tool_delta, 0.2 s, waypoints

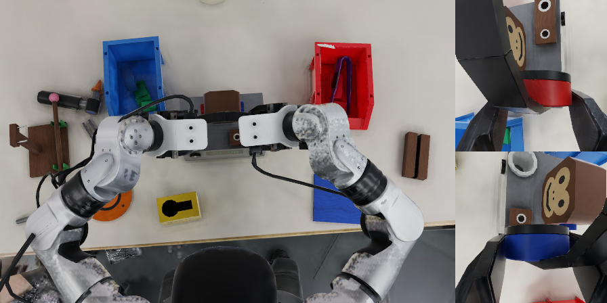R 50 751 244, -54 81 23, -10 -34 94, 46. L -63 748 236, 51 81 30, 3 33 -94, 46. Camera 922, 0 97 26, 100 0 0

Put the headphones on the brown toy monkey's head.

R495502497503491498485 L493499498497492501485
